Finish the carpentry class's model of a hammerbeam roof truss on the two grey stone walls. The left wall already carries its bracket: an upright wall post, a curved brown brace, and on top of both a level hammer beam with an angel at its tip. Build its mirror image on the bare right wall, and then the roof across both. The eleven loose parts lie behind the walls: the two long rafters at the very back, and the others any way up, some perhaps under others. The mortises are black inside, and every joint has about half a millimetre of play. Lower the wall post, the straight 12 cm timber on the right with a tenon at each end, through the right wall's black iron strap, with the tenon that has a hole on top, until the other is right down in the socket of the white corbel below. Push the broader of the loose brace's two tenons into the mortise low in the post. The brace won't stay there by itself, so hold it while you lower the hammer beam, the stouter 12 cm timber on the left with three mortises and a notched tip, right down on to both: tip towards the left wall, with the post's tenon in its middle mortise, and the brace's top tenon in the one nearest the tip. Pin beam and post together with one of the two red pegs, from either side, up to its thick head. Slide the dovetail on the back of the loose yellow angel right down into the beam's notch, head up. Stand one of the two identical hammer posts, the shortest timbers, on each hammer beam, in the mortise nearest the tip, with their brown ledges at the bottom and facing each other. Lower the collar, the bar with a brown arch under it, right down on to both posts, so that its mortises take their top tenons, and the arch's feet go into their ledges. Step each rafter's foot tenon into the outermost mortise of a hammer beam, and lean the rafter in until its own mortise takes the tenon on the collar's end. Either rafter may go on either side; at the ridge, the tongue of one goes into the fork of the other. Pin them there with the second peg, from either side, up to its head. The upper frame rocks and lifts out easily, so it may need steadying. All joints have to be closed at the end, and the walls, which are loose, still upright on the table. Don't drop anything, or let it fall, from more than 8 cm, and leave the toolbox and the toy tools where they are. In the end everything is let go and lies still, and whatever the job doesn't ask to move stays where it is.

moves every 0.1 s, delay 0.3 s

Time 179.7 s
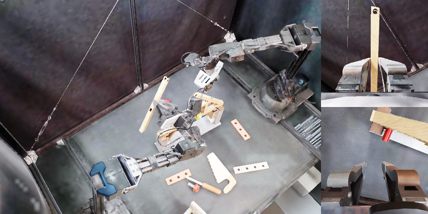C559 R551758429500600501436501423024 L499721393442493581437441450013

L531514498503509501490
L521513498502506500490
L515511498503504499490
L511505497503503499490
L509500497503503499490
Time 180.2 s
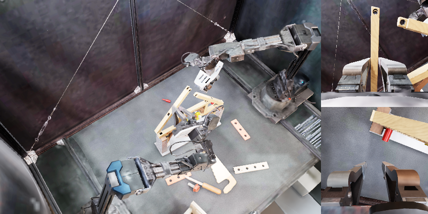C559 R551758429500600501436501423024 L515729392455486588431443456013

L508497497503503499490
L508497497502503500490
L508497497502503500490
L508496496502502500490
L506497497
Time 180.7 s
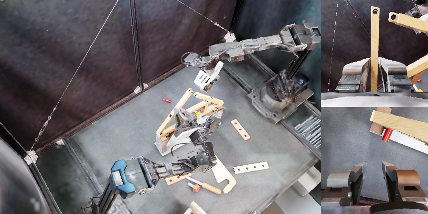C559 R551758429500600501436501423024 L516732392456485589430444456013

L504498498
L501498500
L500498500
hold
hold
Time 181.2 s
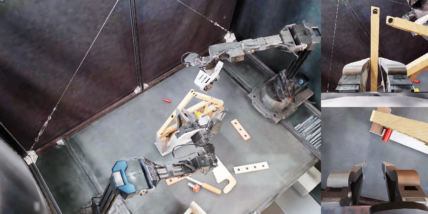C559 R551758429500600501436501423024 L518731391458484589429444457013

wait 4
L499500500501500499490
L499500500501501498490
L500502499
L500505499
L499506500
L498508500
L499510500
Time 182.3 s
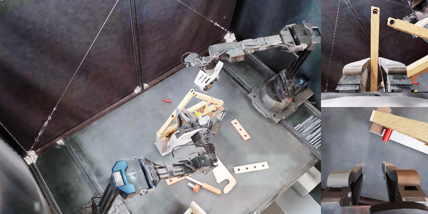C559 R551758429500600501436501423024 L518731391458484589428447456013

L499510500
L498510500
L499512500498500502490
L500500500500500500490
L500500500
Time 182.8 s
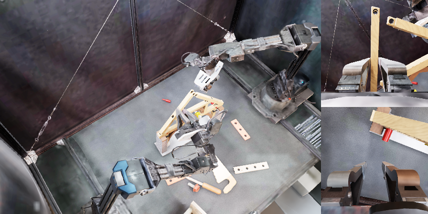C559 R551758429500600501436501423024 L518731391458483589427447456013

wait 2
L499498500
L499495500
L499495500
L498496500
L497496499
L496496499
L496497499
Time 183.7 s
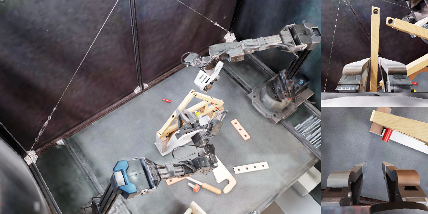C559 R551758429500600501436501423024 L519731391459482589427447456013

L496499499
L496501499
L496502499
L497502499
L497502500
L498502499
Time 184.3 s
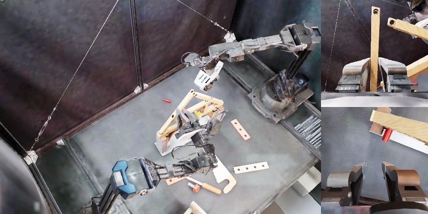C559 R551758429500600501436501423024 L518731391459483589427447456013

L497502499
L497502499
L497502500
L497501500
L498501499
hold
L499498500
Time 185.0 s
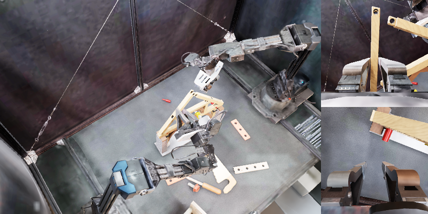C559 R551758429500600501436501423024 L518731391459483589427447456013

L499498500
hold
hold
hold
hold
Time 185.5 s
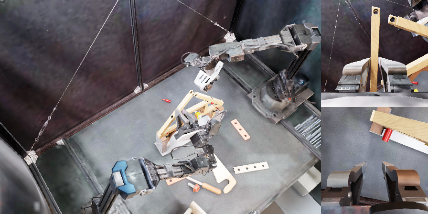C559 R551758429500600501436501423024 L518732391459483589427447456013

hold
L500500500
L500503501
L499505500
L500506500
L500507501
L501508501
L501510501
L501511501
L501511501
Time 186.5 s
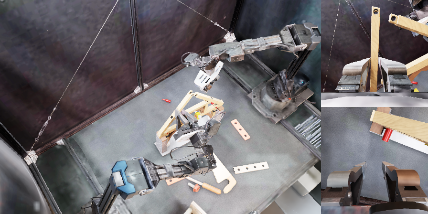C559 R551758429500600501436501423024 L517732391459483589427448456013

L501509501
L501508501
L501508501
L501508501
L500500500500500500490
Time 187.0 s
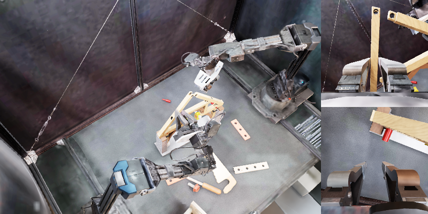C559 R551758429500600501436501423024 L517733391459483589426449456013

L500500500
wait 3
L500499500
L501500501499500501490
L502502502498500502490
L503502502498499503490
L503503502498499503490
L504503503498499504490
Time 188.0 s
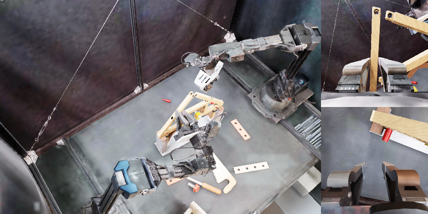C559 R551758429500600501436501423024 L518734391459482590427448456013

L503504503498499504490
L504504503498499504490
L503503503498500503490
L503504503497500504490
L502504504498499504490
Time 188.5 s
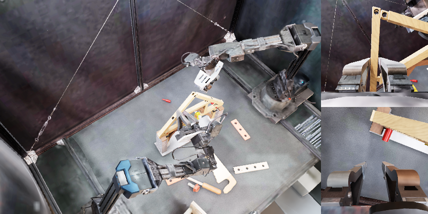C559 R551758429500600501436501423024 L519735391460482590429444457013

L503504503498499504490
L503505503498499504490
L503504503498499504490
L503505504497499504490
L503505504497499504490
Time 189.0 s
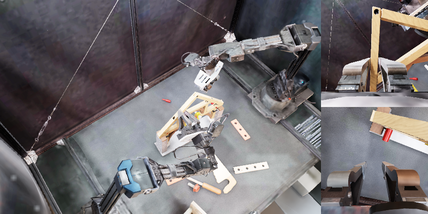C559 R551758429500600501436501423024 L520736392461483591432440459013

L504506504497500505490
L500500500500500500490
hold
hold
hold
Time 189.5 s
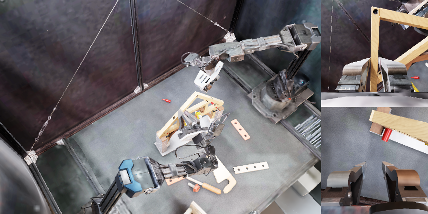C559 R551758429500600501436501423024 L520736392460483590434438459013

R490507504501498502511
R480513507503496505511
R467523512504493507506
R459528515505492509500
R448532519506490511500
R441533521508488513500
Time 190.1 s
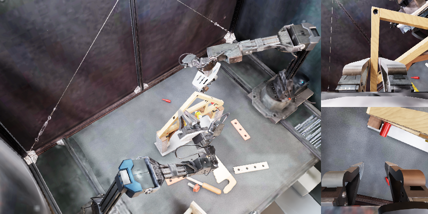C559 R547761430497600503439500421034 L520736392460483590434438459013

R441531520508488513500
R444527519507488513500
R452522515506489512500
R458519514506491511500
R470517509504494508500
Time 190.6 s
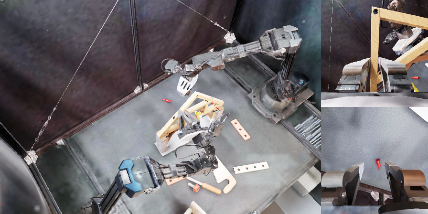C559 R525775437480597510453499412034 L520736392460483590433438459013

R480517506503495505500
R489510504501497503500
R494502504
R496497502
R497497502
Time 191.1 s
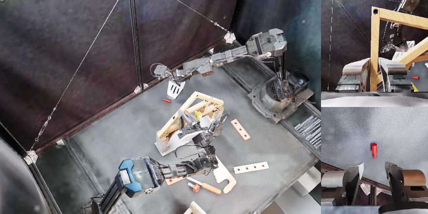C559 R512785441468594513463500407034 L520736392460483590433438459013

R498497501
R498497501
R498498500
R498498500
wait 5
R501502500
R501505499
R501505499
R503509500
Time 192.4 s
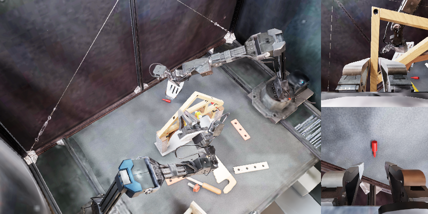C559 R510785442466593513464500407034 L520736392460483590433438459013

R504512499
R504513500
R505514500
R505515501
R505514500
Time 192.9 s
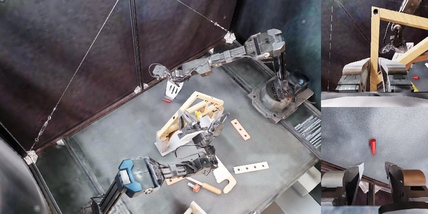C559 R509786442465593513465499406034 L520736392460483590433438459013

R505514500
R506515500
R505513499
R505514500
R506515500
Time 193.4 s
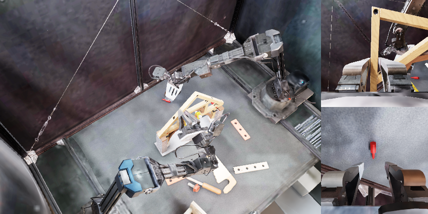C559 R509789442465593513465499406034 L520736392460483590433438459013

R506514500
R505514500
R505514500
R506514500
R506514500
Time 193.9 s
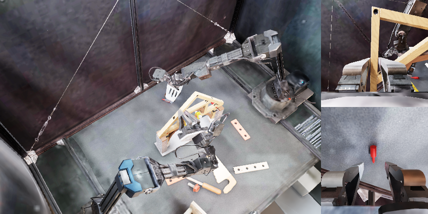C559 R509792442465593513465499406034 L520736392460483590433438459013

R506515500
R506514500
R506513500
R506514500
R506514500
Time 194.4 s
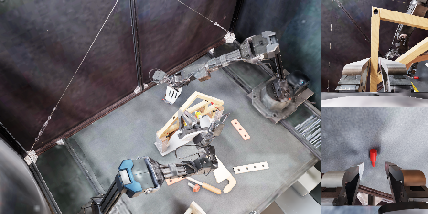C559 R509795442465593513465499406034 L520736392460483590433438459013

R506513500
R506511500
R506509500
R506507499
R506508500
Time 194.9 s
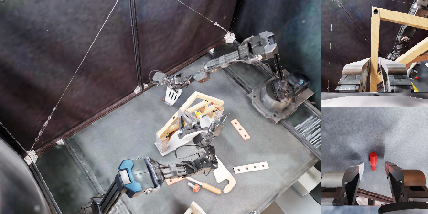C559 R509798442465593513465500406034 L520736392460483590433438459013

R506508499
R507507500
R504505500
R502502500
R502502499
hold
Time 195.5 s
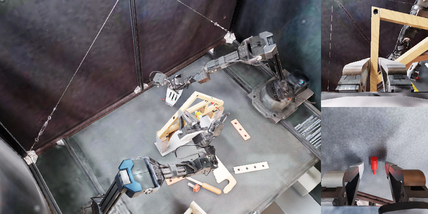C559 R510800442466593513464500407034 L520736392460483590433438459013

hold
hold
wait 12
R500499500500501500465
R500499499500500500465
R499499500501500500479
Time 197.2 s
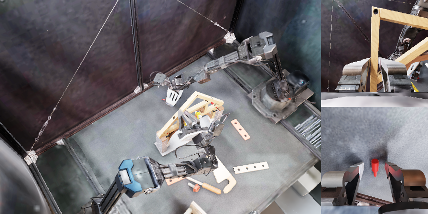C559 R510800442466593513464500407034 L520736392460483590433438459013

R499499500500500500490
R500500499500500500490
R500500499500500500490
hold
hold
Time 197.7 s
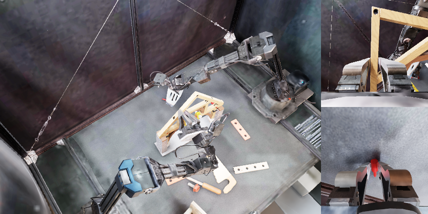C559 R510800442467593513464500407011 L520736392460483590433438459013

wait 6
R500489499
R501478499499501500490
R505475497494508499490
R506472494490515500490
R512478489483525498490
R515482485478531497490
R517485483475535496490
R519487482474536494490
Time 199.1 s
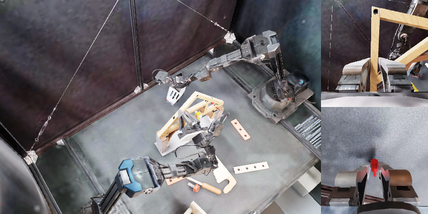C559 R514796440472596509452495412011 L520736392460483590433438459013

R519485481474536493490
R517484479473535492490
R514480478473535491490
R512478478473535490490
R510476478472534489490
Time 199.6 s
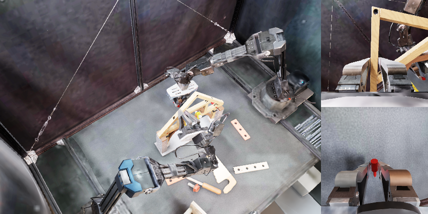C559 R521791430480597486413476456011 L520736392460483590433438459013

R508474479472533489490
R506471480471532489490
R504468481471532488490
R501464483470531487490
R500463484469531486490
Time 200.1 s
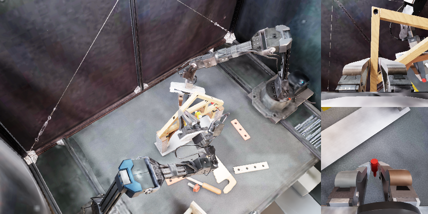C559 R525783419481588457402486516011 L520736392460483590433438459013

R499460487468529486490
R497458489467529486490
R496455493465527486490
R495453495464526485490
R495451499463524485490
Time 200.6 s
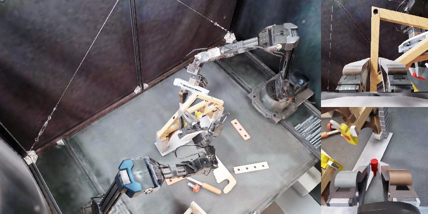C559 R525768411471568433422524558011 L520736392460483590433438459013

R495449500463523485490
R496446503461521486490
R497445506459519486490
R499445509459516487490
R500446511460513488490
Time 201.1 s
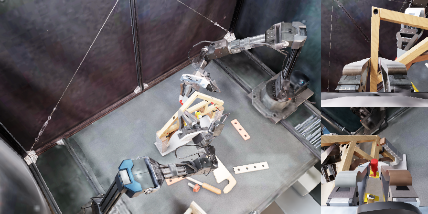C559 R523749409455536419456571556011 L520736392460483590433438459013

R503449510463509491490
R505454510465507493490
R508465504473504495490
R510474498479503496490
R511484490487501498490
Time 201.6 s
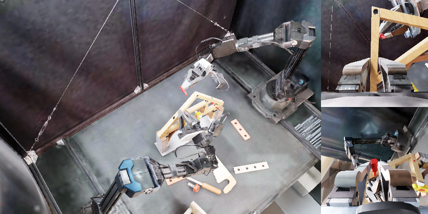C559 R523727410442500419481597513011 L520736392460483590433438459013

R511493485492500498490
R507497490495500499490
R503498497496501499490
R500499502
R500499503
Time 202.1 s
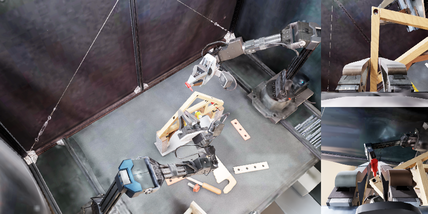C559 R527718407439485422484599493011 L520736392460483590433438459013

R500500503
R500499503
R500499502
hold
hold
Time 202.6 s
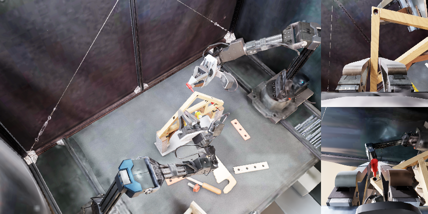C559 R527718407439484423485598491011 L520736392460483590433438459013

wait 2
R501501500
R501501499
R502500498500499500490
R501500498
R501500499
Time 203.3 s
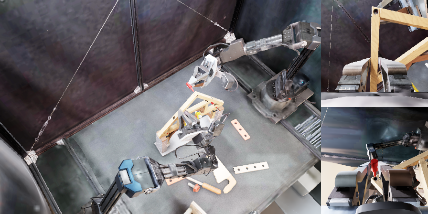C559 R527718407438483423485598490011 L520736392460483590433438459013

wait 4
R501500499
R501500498
R502500497
R503501496
R503499495
R502498496
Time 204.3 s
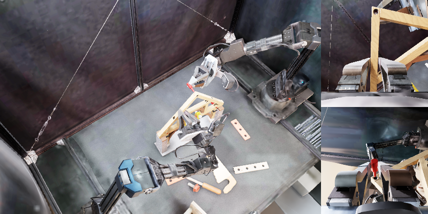C559 R528718407439483423485598490010 L520736392460483590433438459013

R502498496
R501499496
R502499496
R502499495
R503499494
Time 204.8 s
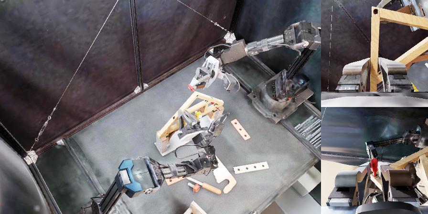C559 R529718405439483423486598490010 L520736392460483590433438459013

R503499495
R503498495
R502499495
R503499494
R503498494
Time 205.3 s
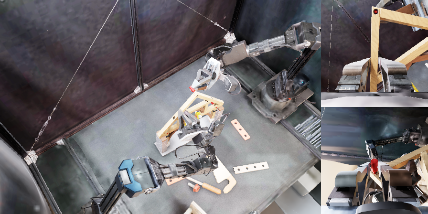C559 R530719403439483422486598490010 L520736392460483590433438459013

R503498494
R503499494
R503498495
R502498495
R502499496
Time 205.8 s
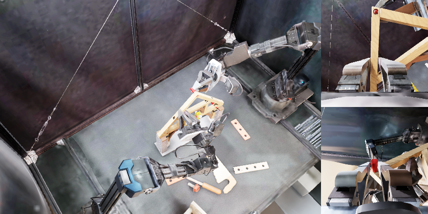C559 R531719401438483423486599490010 L520736392460483590433438459013

R502499496
R502499496
R502498496
R501499497
R501498497 L499501502
R500500500 L499501502
L499501502
L498501502
L499501502
L499501502
R499500501 L498501503
R499500502 L498501503
R499500502 L498501503
R498501502 L498501503
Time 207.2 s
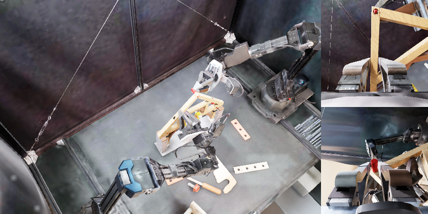C559 R532718401439483423486598490010 L521736392461483590433438459013

R498501503 L497501503
R498500502 L498501503
R498500503 L498502503
R498500503 L498501503
R498500503 L497501503
R498500502 L497501503
R498500502 L498501503
R497500504 L498501504
R497501504 L497501504
R497500505 L497501505
R496501506 L497501505
R497500505 L497501505
R496501505 L496501504
